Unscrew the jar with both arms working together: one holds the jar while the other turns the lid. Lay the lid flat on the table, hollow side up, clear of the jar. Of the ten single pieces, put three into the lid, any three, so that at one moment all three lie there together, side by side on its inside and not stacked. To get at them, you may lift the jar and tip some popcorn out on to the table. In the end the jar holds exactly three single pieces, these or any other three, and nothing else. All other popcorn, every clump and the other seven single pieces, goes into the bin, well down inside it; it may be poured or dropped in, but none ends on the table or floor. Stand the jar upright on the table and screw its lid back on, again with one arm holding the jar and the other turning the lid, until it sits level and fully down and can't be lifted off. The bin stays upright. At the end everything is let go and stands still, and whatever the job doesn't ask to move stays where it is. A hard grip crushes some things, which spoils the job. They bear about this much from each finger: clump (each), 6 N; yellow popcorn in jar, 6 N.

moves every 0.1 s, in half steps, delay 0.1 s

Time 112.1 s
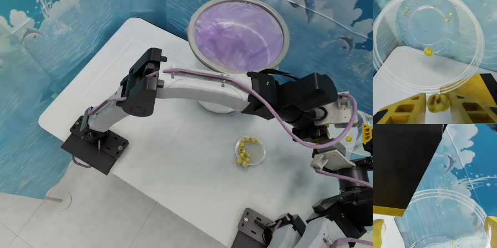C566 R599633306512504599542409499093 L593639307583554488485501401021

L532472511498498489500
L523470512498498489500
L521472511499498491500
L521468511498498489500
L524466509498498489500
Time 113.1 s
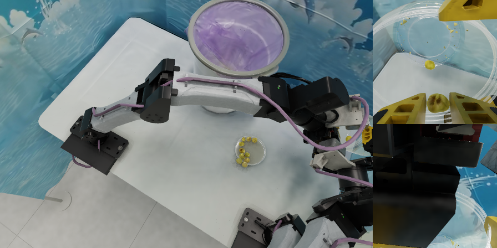C566 R600634306513504599542409499093 L599641307584553488485500401021

L508474509499498494500
L506474510499498494500
L506474510499498491500
L506474510499498491500
L506474510500498493500
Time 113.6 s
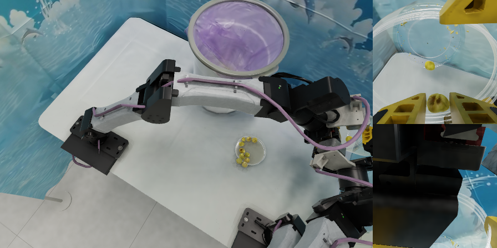C566 R600634306513504599542409499093 L599641307584553488486500401021

L505476509500498493500
L506476506500498493500
L504484502
L503486501
L502488499
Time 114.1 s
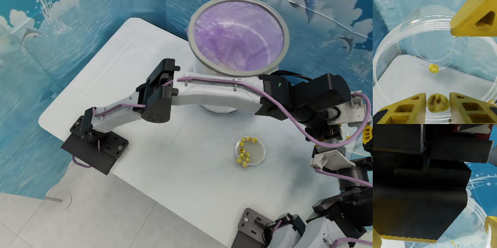C566 R600634306513504599542409499093 L600639308585552488486500401021

L502490499
L500490500
L500492500
L499492498
L499494498
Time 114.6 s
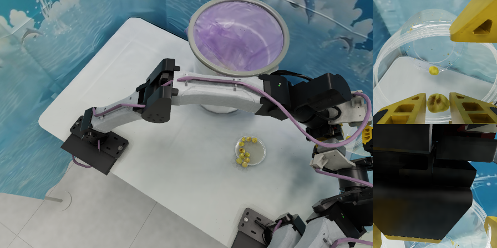C566 R599634306512504599542409499093 L600639308585551488486500401021

L499496498
L499496498
L499496498
L499496498
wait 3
L499498498500502500516
L499498498500502500516
L499498498500502500510
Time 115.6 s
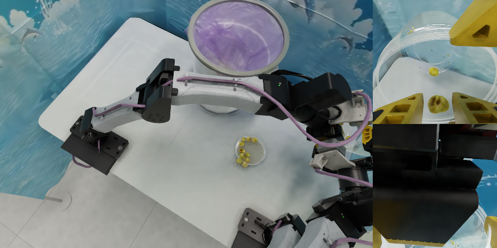C566 R599634306512504599542409499093 L600638308585551488486500401036

hold
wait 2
L492492502
L488484503
L480480502
L473476505
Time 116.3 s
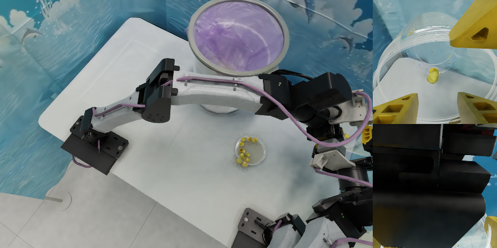C566 R599634306512504599542409499093 L600637308586550488486500401036

L466476506
L466478506
L460480507
L454482509
L439500511508508509500
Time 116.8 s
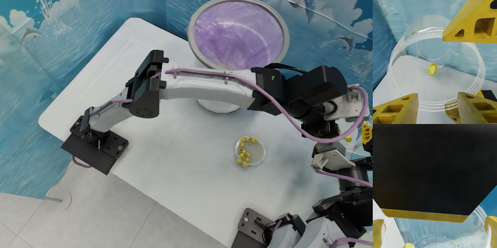C566 R599634306512504599542409499093 L593633308585552488486500401036

L431512513517516518500
L429532514526522524500
L425558514529528534500
L419578513531530540500
L416588511533532543500
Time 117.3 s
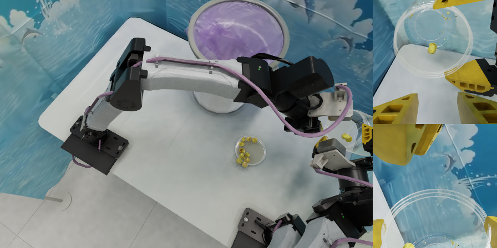C566 R599634306512504599542409499093 L582634310578561487476511404036

L413594510534532545500
L413592510534532545500
L416594511532530542500
L419598513531528540500
L432584515525522534500
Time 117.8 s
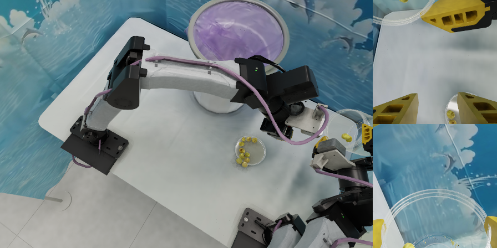C566 R599634306512504599542409499093 L570649312560579489455521413036

L439582515524520532500
L444584515523520531500
L443594513523520531500
L451582511518514526500
L456578508515512526500
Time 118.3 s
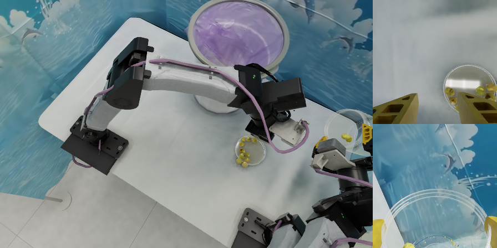C566 R599634306512504599542409499093 L563660314549587493443526422036

L460572507513512522500
L459576506513510525500
L459578506513510525500
L465572504511508522500
L464574505509506523500
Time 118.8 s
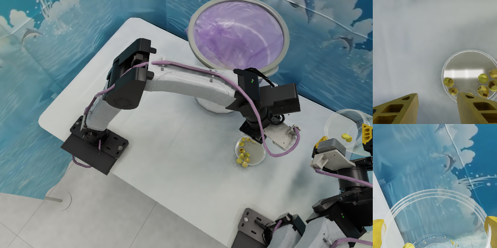C566 R599634306512504599542409499093 L560663315545589497439528426036

L464576503507506524500
L468572501506506522500
L468574501506506522500
L468574501507506524500
L469570500506504522500
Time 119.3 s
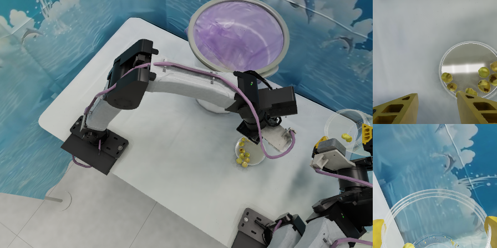C566 R599634306512504599542409499093 L559667316542591498436528428036

L471562499505504520500
L473556497504502519500
L472554496501502518500
L472554496501502518500
L474550495500502516500
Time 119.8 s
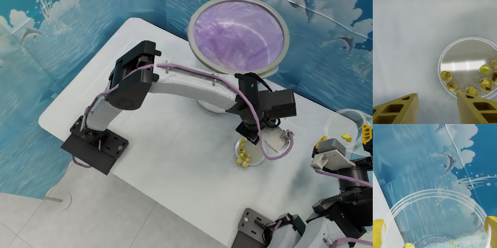C566 R599634306512504599542409499093 L558670317540592499435527429036

L479536496501502513500
L487516498501502506500
L496500500
L498494501
L501492502
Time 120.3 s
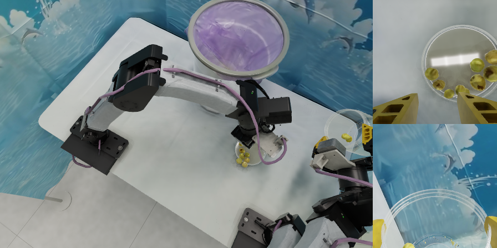C566 R599634306512504599542409499093 L555676316534594499433524430036

L503492501
L503492501
L503492501
L503492501
L503492501
L503492501
L502492499
L507504503502506499500
L509514504503510498500
L513520506504512500500
L513524506503512498500
L515530505504512500500
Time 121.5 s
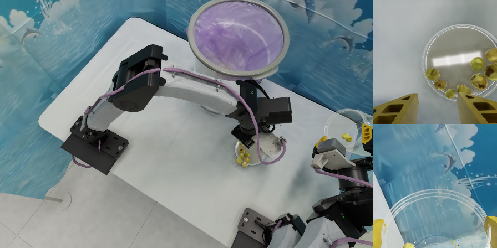C566 R599634306512504599542409499093 L555675316534594499429525434036

L515536505503510501500
L513542506503510501500
L514542508503510501500
L514532508503508501500
L509530507
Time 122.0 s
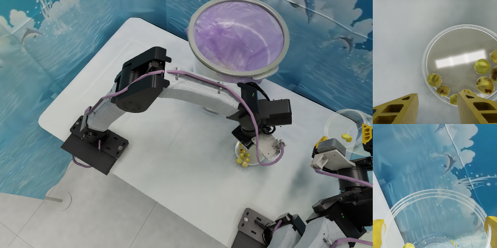C566 R599634306512504599542409499093 L557678316535594499425528440036

L507526508
L509522507
L509520507
L509520507
L507516508
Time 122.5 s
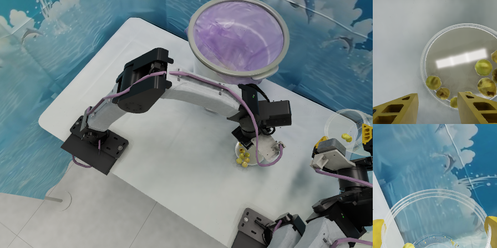C566 R599634306512504599542409499093 L557681316534594499424527441036

L509506507
L508496505
L507494500
L503496498
hold
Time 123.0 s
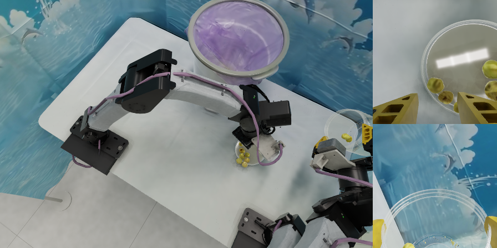C566 R599634306512504599542409499093 L558682317534594500424527441036

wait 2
L503506501
L505512504
L508520505
L507524503
L505526501
L504518500
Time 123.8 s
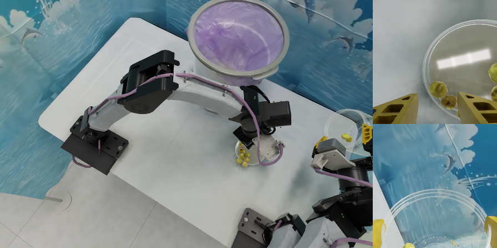C566 R599634306512504599542409499093 L559684318534594500424527441036

L506516499
L507516500
L507516500
L504514500
L500510500
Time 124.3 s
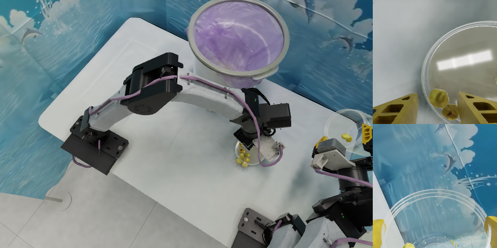C566 R599634306512504599542409499093 L560686318535594500424528441036

L498510501
L497510499
L497510499
L496508500
L496508500
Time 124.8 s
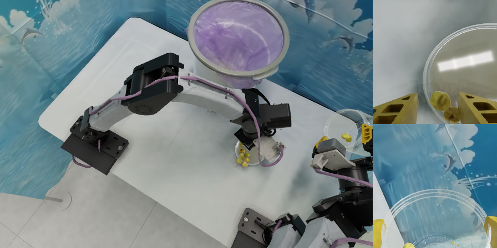C566 R599634306512504599542409499093 L560687318535594500425528441036

L496508500
L496508500
L496506500
L496506500
L496506500
L496506500
L496506500
L496506500
L496506500
L496506500499500503495
L496506500499500503495
L496504500499500503494
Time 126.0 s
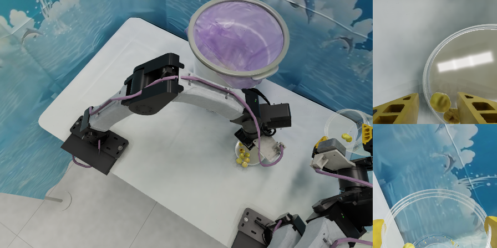C566 R599634306512504599542409499093 L560687318535594499424527441032

L497502502500500500494
L497502502500498500494
L497500502500498500494
L497500502500498500494
L497500502500500500494
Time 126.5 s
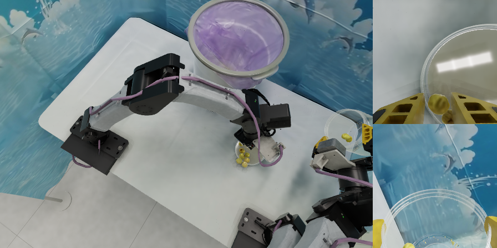C566 R599634306512504599542409499093 L560687318535594499424527440022

L496500500501500502494
L496498500501500502494
L496498500501500502494
L496498500501500502495
L496498500501500502495
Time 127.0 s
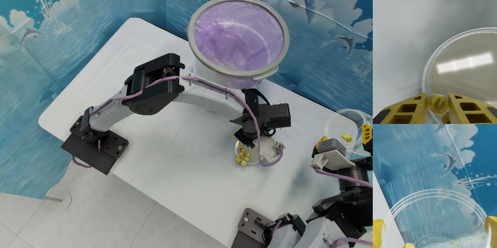C566 R599634306512504599542409499093 L560687318535594499424527440018

L496500500501500502507
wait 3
L498482501499498498500
L498466501495496496500
L501430497489490490500
L506396494484484484500
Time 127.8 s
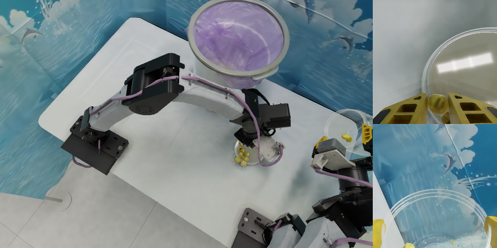C566 R599634306512504599542409499093 L559687318534594499425526440018

L522370487475476473500
L546350480468472461500
L559346474462468453500
L567352472461468451500
L579356472460466449500
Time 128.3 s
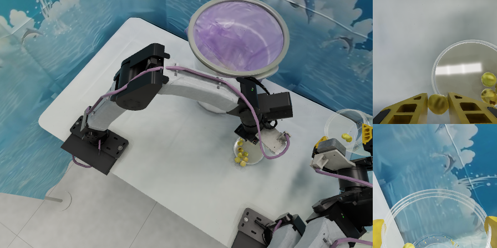C566 R599634306512504599542409499093 L560673316542590493438523425018

L584356473459466447500
L576376478468476454500
L584360478468476449500
L575368481475484454500
L585352479472480449500
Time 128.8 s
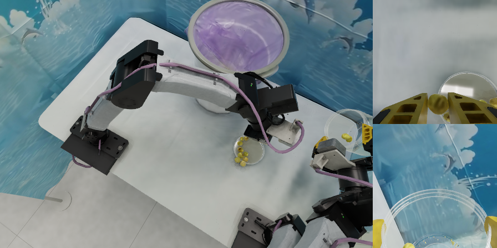C566 R599634306512504599542409499093 L567665314554584489455517412018

L571368483480486454500
L581358480475482450500
L589352477471478447500
L580362478476484452500
L587358478472480449500
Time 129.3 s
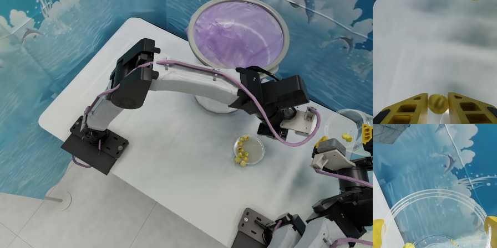C566 R599634306512504599542409499093 L576653314567573488470512406018

L586368477469478451500
L594378474470476453500
L595392472473480455500
L584410473479484461500
L571432479485490467500
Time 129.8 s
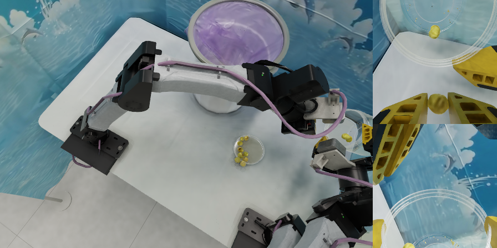C566 R599634306512504599542409499093 L588642311578561488483502401018

L562444484491494473500
L558448484494496474500
L546444484495498475500
L539448484497498479500
L539450484497500479500
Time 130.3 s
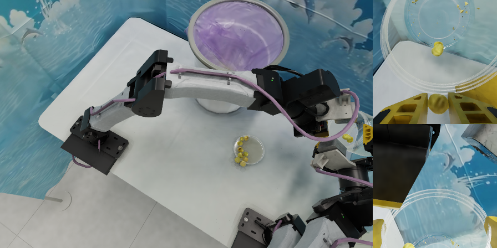C566 R600634306514504599542409498093 L593642311580558489486500401018

R496500500 L541454483498500478500
R493500500 L541458483498500478500
R489500502500494500500 L541462483498500478500
R488500503501492502500 L540462485497500479500
R486500504501492502500 L537462485497500479500
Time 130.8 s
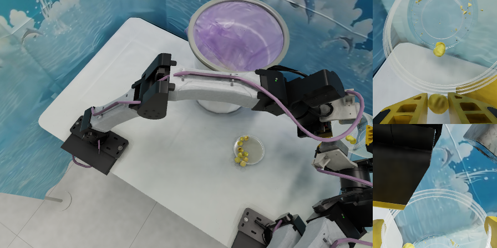C566 R602634305517504598541409497093 L595642310580558488486499401018

R483500503501490502500 L535460484498500478500
R483498503503490501500 L535460484498500478500
R484500505501490502500 L535458484498500478500
R486500504501490502500 L535458484498500478500
R485500502501492502500 L533460485497500476500
